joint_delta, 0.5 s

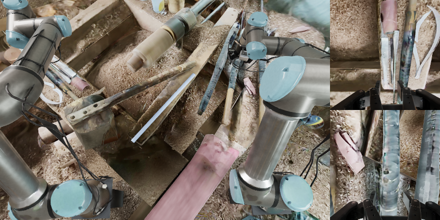R joints 81 -56 91 -126 -90 9, 679 -354 52, 3 -1 -100, 30 95 0, 60. L joints 96 -60 78 -120 -79 -41, 712 653 198, 19 21 -96, -76 65 -1, 39. Camera -17 48 968, 42 1 -91, -2 -100 -2

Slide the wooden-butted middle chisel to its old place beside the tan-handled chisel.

R500501501498500500460 L500500500500500500499
